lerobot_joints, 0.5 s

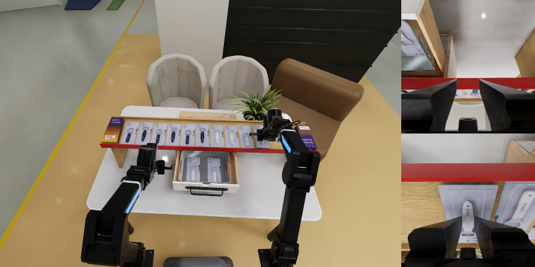R joints -6 127 110 -43 1 -3, 546 -310 249, 44 -2 -90, 5 100 0, 18. L joints -6 81 47 -16 0 -3, 369 228 279, 64 -3 -77, 5 100 1, 31. Camera -116 57 1095, 63 -4 -77, -2 -100 3
{"right_j1.pos": -5.9, "right_j2.pos": 127.3, "right_j3.pos": 109.9, "right_j4.pos": -43.1, "right_j5.pos": 0.9, "right_j6.pos": -2.8, "right_grip.pos": 21, "left_j1.pos": -6.2, "left_j2.pos": 81.1, "left_j3.pos": 47.4, "left_j4.pos": -16.4, "left_j5.pos": -0.4, "left_j6.pos": -3.4, "left_grip.pos": 37}

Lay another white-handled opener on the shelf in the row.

{"right_j1.pos": -6.0, "right_j2.pos": 126.8, "right_j3.pos": 107.6, "right_j4.pos": -40.7, "right_j5.pos": 0.5, "right_j6.pos": -2.9, "right_grip.pos": 0, "left_j1.pos": -6.2, "left_j2.pos": 81.1, "left_j3.pos": 47.4, "left_j4.pos": -16.4, "left_j5.pos": -0.4, "left_j6.pos": -3.4, "left_grip.pos": 38}
